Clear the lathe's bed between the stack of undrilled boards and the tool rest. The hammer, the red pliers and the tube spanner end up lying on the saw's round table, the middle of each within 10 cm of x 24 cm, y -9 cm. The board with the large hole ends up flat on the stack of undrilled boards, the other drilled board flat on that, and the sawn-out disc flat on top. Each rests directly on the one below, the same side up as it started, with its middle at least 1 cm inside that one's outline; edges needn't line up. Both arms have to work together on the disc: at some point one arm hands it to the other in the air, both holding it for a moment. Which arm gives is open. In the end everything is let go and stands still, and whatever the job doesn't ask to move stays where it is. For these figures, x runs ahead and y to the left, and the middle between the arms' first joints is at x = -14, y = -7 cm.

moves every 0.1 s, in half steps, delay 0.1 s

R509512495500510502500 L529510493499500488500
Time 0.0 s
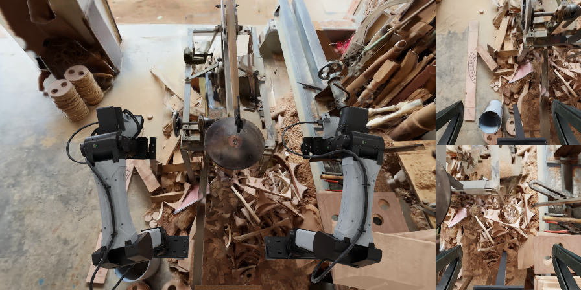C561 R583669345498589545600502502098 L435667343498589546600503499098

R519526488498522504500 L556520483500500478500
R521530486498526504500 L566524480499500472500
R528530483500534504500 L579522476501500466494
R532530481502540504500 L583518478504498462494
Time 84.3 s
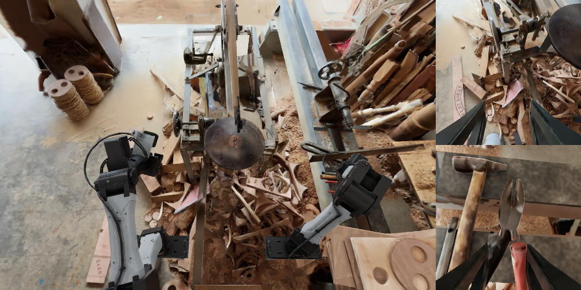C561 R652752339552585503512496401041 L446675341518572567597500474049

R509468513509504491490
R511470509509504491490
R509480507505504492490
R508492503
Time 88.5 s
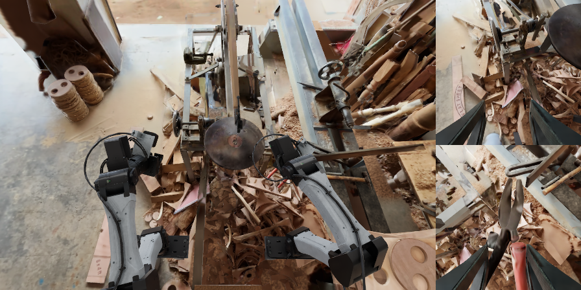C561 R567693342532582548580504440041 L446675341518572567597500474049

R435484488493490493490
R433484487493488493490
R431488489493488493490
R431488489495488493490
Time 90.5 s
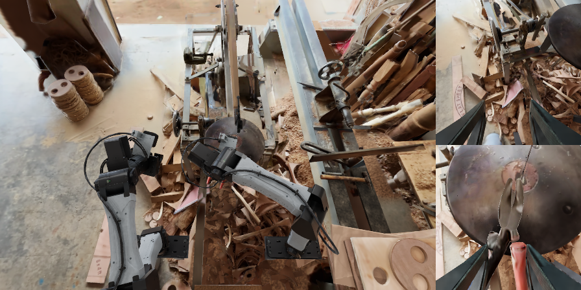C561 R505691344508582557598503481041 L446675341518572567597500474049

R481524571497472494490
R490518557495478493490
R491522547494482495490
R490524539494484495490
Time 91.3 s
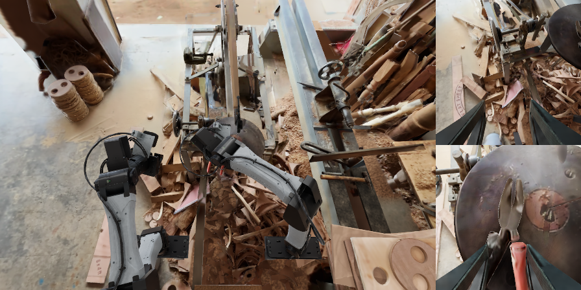C561 R502695359503581558600501493041 L446675341518572567597500474049

R496522522494492497490
R498522520492492497490
R498524520492494497490
R498524520492494497490
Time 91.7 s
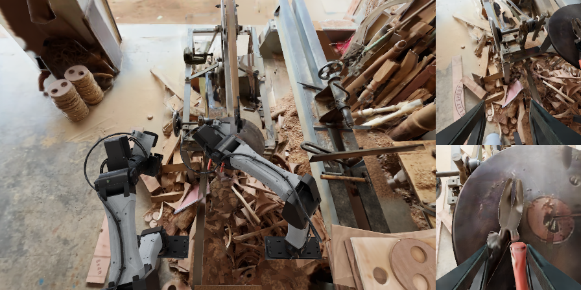C561 R502697362503581558600501494041 L446675341518572567597500474049

R496520516494494497490
R495514512494494499490
R497514508494494499490
R497514506494496499490
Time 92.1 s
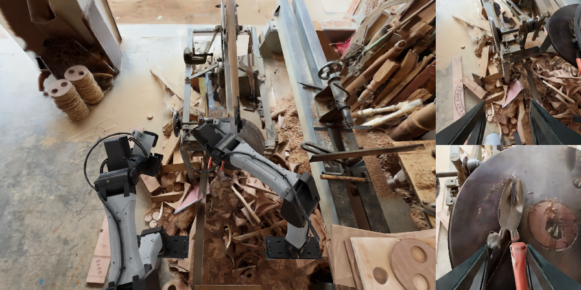C561 R502698364502581558600500495041 L446675341518572567597500474049

R498514504494496497490
R498516504492496497490
R498514504494496497490
R500514502494498497490
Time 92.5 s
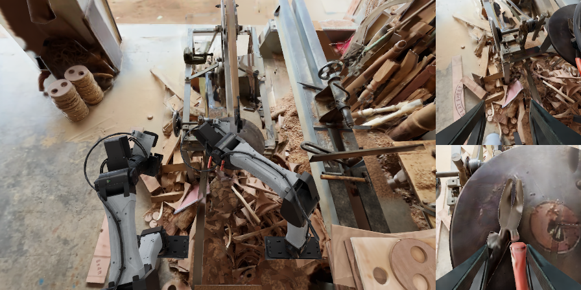C561 R502698364501582558600501496041 L446675341518572567597500474050

R502512498494498497490
R502512496
R504510496
R505510494
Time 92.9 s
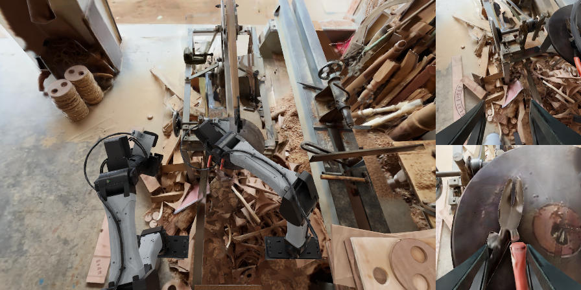C561 R501698365500582557600502497041 L446675341518572567597500474050

R505510494
R505510494
R505510494
R505510494
R505508494
R505508494
R505508494498500496516
R504508496498500496516
R504508496498500498515
R502502498
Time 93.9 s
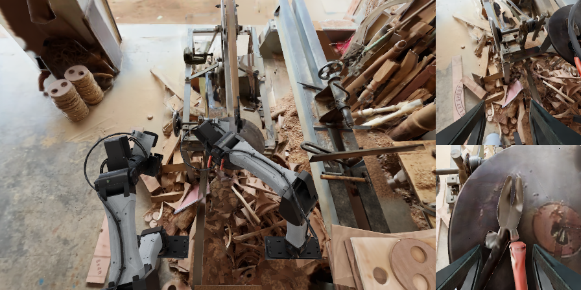C561 R502699365501583556600500497056 L446675341518572567597500474050

R502502496
R502502496
R500470478
R498440458
R498432434500506500500
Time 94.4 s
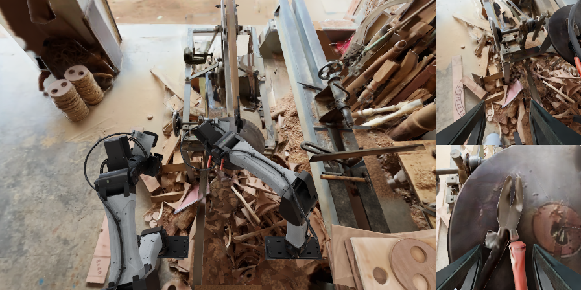C561 R502699364502583556600499497056 L446675341518572567597500474050

R494430417506512505500
R494436415509516509500
R518438419515526513500
R542442424517534516500
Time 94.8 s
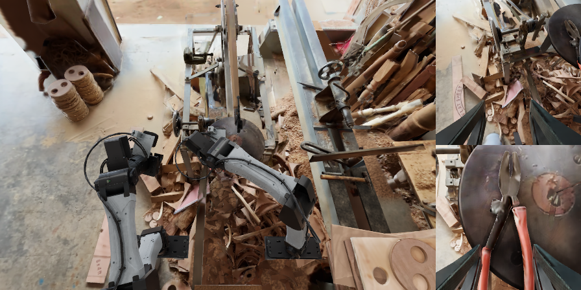C561 R500695351506585553600495496056 L446675341518572567597500474050

R548450444517534516500
R564452466517536516500
R576454483519536516500
R569458491517530514500
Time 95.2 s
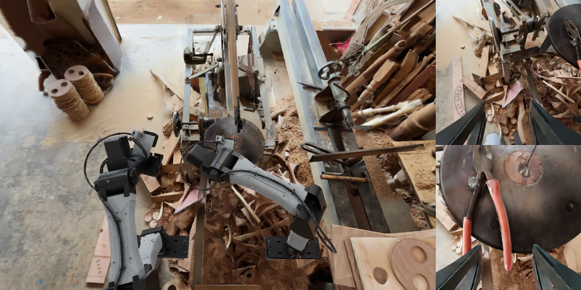C561 R507693341512584553599497484056 L446675341518572567597500474050

R575456497517528514500
R580454506519528516500
R584460508517526514500
R586458508517526514500
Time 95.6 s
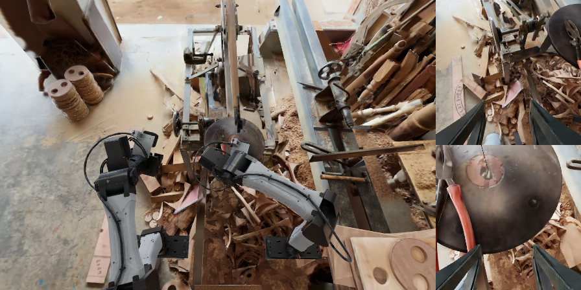C561 R519692339517583553596499472056 L446675341518572567597500474050

R586460508519526514500
R584464506517526512500
R586468506517526512500
R585470510519526512500
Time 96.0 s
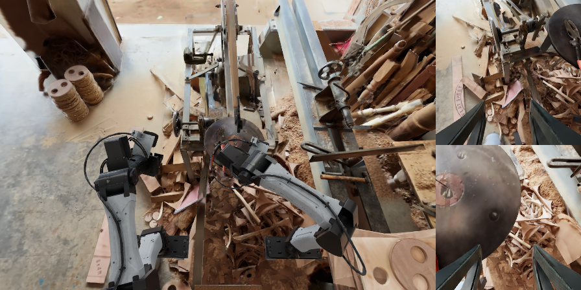C561 R533690340522582553592501460056 L446675341518572567597500474050

R581476510519524512500
R579478512519524512500
R577480516521524512500
R557478518519518510500
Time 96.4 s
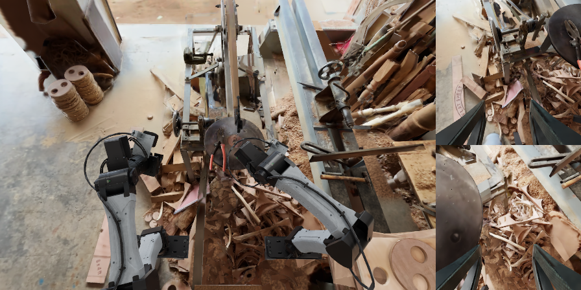C561 R548691339528582551585503448056 L446675341518572567597500474050

R557482518519516510500
R560486520519516510500
R572492519519518510500
R571492519519518510500
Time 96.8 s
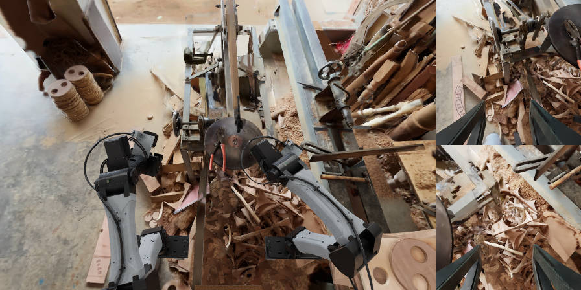C561 R560693340534581549578505438056 L446675341518572567597500474050

R562494524521514510495
R558498526519514510495
R556500528521512510495
R553498529521512510500
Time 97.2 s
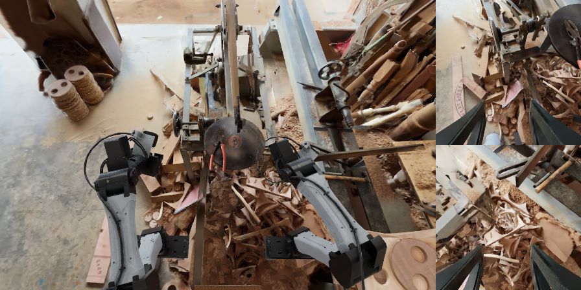C561 R574697340539580545570506429051 L446675341518572567597500474050

R553498531523512510500
R555498535523512510500
R555500537523512508500
R557500538525512508500
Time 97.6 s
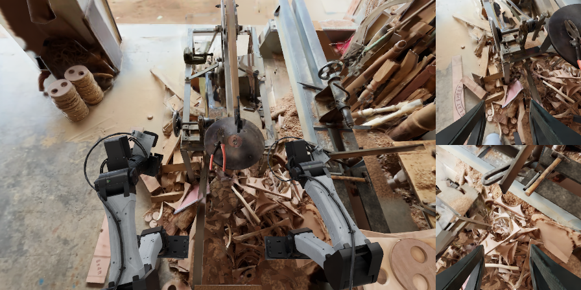C561 R585702341542581541561508421050 L446675341518572567597500474050

R558500540525512506494
R562502542525514506494
R566504545526514505494
R568510545526514505500
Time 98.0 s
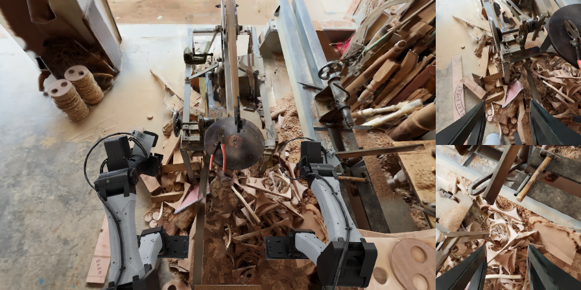C561 R597708342545581538552511415044 L446675341518572567597500474050

R546498543524508502500
R548496545524508500500
R556498546526510501500
R554498541524512500500
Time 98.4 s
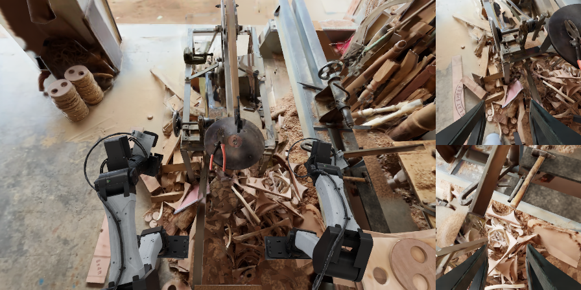C561 R606714344546581535544514411042 L446675341518572567597500474050

R561504538524514498500
R564504542526514499500
R566506541524514496500
R571510539524516496500
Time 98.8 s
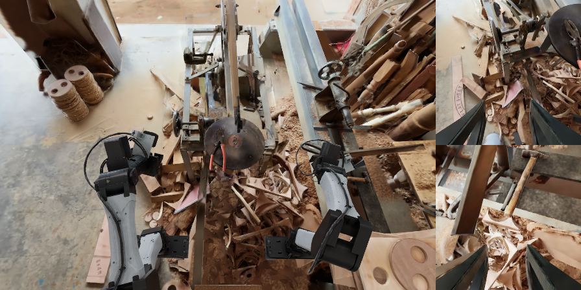C561 R615720344548582531534515407042 L446675341518572567597500474050

R572510543524516496500
R564502540527514495500
R569506539525514494500
R570506541527516493500
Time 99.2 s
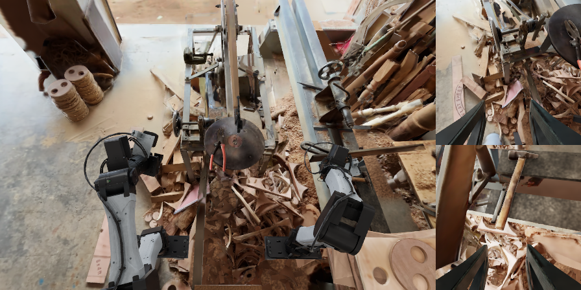C561 R625728344550582527524516404042 L446675341518572567597500474050

R560500540525512494500
R565504538525514492500
R570502541527516493500
R562494542527514491500
